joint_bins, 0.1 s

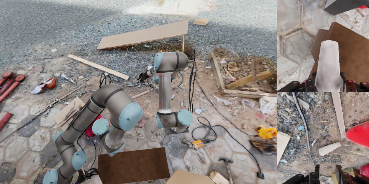R joints 86 -38 109 -158 -46 -95, 570 -15 283, 0 70 -72, -100 -1 -1, 34. L joints 214 -113 142 -106 -74 -80, -291 367 514, -11 -33 -94, 39 -88 27, 46. Camera -194 35 1471, 46 -3 -89, -10 -99 -2

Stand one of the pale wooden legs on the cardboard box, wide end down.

128 128 128 128 128 128 98 118 141 120 133 120 138 18
